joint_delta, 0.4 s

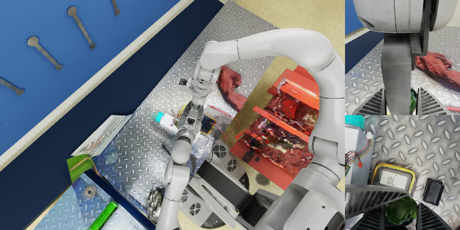R joints 57 -30 -141 -92 154 -59 -26, 469 -179 148, 0 0 -100, 42 -91 0, 49. L joints 48 30 40 -128 -37 59 -11, 465 -175 149, 36 -79 -50, -91 -42 0, 48. Camera 306 162 1164, 20 -21 -96, -73 -68 0

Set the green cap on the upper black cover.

R499504500505502497500489 L500500500500500500500491
